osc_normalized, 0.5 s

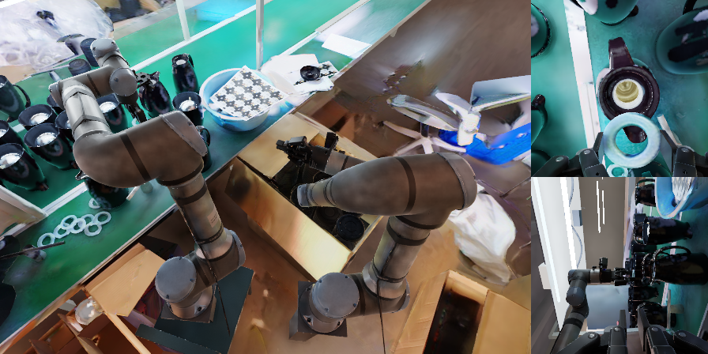R 436 -40 321, 36 93 -5, -1 -5 -100, 16. L 573 520 236, 0 0 -100, -67 -74 0, 62. Camera -191 -29 1045, 56 3 -83, 9 -100 2

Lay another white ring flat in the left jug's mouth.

[0.000, 0.000, 0.000, 0.000, 0.000, 0.000, 0.63, 0.025, -0.025, -0.022, 0.000, 0.000, 0.000, -0.18]
